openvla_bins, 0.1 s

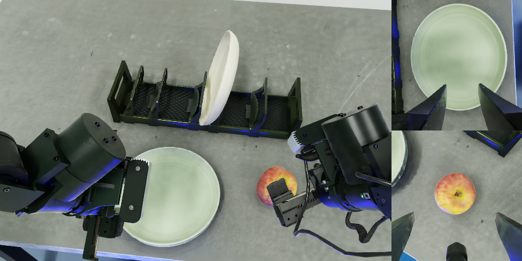R 167 87 552, -20 15 97, 91 -34 24, 88. L -97 101 529, 36 24 90, -13 97 -21, 33. Camera 623, 0 -58 -81

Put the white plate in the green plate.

128 128 128 128 128 128 255 134 116 131 117 131 111 97
